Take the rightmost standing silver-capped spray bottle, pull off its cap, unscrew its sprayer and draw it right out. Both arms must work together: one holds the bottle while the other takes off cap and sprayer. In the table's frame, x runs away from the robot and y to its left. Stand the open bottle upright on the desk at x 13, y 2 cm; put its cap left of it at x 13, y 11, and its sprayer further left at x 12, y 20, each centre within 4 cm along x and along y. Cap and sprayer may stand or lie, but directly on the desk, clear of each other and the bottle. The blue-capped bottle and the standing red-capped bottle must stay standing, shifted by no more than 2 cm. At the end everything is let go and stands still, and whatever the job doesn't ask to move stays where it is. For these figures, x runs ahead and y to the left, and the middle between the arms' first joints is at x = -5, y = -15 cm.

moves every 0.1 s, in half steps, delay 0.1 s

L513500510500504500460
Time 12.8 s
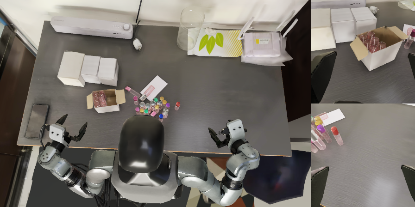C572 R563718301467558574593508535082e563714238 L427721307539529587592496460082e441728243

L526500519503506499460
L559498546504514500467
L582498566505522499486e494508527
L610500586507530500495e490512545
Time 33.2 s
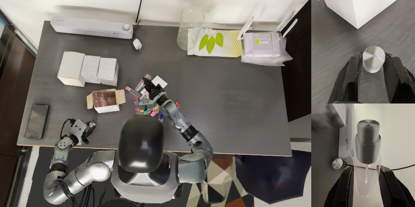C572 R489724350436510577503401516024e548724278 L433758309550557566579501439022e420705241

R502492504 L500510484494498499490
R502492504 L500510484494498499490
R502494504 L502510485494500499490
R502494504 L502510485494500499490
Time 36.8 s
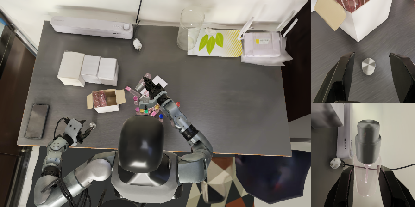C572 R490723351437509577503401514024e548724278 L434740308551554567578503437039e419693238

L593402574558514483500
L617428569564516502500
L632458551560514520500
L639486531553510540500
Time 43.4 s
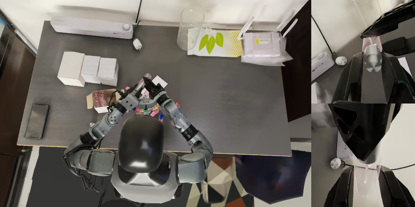C572 R490723351437509577503401514024e548724278 L487722342558513580572538441018e427722273

L497500498447488428490
L497502498444488424490
L497502498444490424490
L498502496445490427490
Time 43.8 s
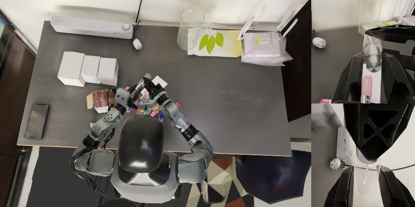C572 R489723350436509576503401514024e548724278 L487721341558513580581484444018e433727270

L497502494448492433490
L497502494452492435490
L497502494458492444490
L499502495463494451490
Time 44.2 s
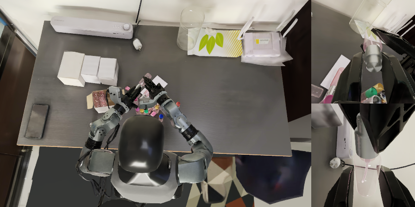C572 R490723351437509577503401514024e548724278 L486721340559513580568439460018e437731267

L499502497477496471490
L501502498489498487490
L501502498496500495490
hold
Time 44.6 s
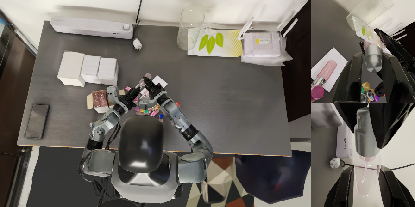C572 R490723351437509577503401514024e548724278 L486721340559513580559425469018e439732266

hold
L503504499
L503504499
hold
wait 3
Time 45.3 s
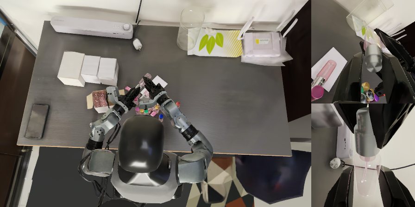C572 R490723351437509577503401514024e548724278 L486721340559513580558425469018e439732266

L499502495
L494500490
L485498478
L479494467
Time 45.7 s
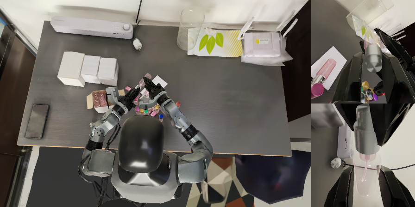C572 R490724351437510577502401515024e548724278 L485722339559513580557423470018e439731264

L469492457
L463480451
L447478451508498507490
L435476456514496512490
